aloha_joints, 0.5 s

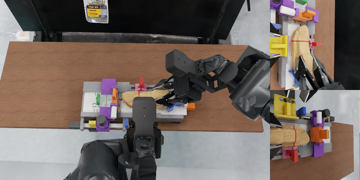R joints -56 -40 78 -82 -31 16 51, 481 -76 187, -2 70 -72, 100 3 0, 30. L joints -9 8 -47 -114 63 42 82, 389 -35 203, 70 2 -72, 4 -100 1, 31. Camera 144 -27 936, 42 2 -91, 5 -100 0
[-0.154, 0.135, -0.818, -1.983, 1.093, 0.729, 1.432, 0.29, -0.974, -0.705, 1.355, -1.429, -0.547, 0.271, 0.884, 0.28]

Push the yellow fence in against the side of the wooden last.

[-0.154, 0.135, -0.818, -1.983, 1.093, 0.729, 1.432, 0.29, -0.969, -0.710, 1.360, -1.414, -0.544, 0.252, 0.895, 0.00]
